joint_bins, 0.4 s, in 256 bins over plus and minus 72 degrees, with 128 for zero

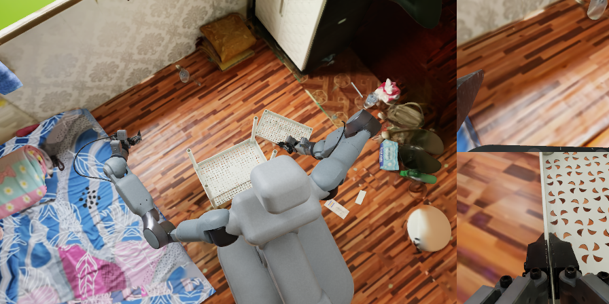R joints 0 30 -113 88 67 37 9, 359 -262 125, 58 52 -63, 67 -74 0, 3. L joints 39 -45 -31 -70 -15 35 46, 661 456 378, 75 -30 -59, -37 -93 -1, 101. Camera -99 204 2017, 27 -10 -96, -39 -92 -2

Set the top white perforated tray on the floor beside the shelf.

106 137 145 109 130 131 125 0 128 128 128 128 128 128 128 255
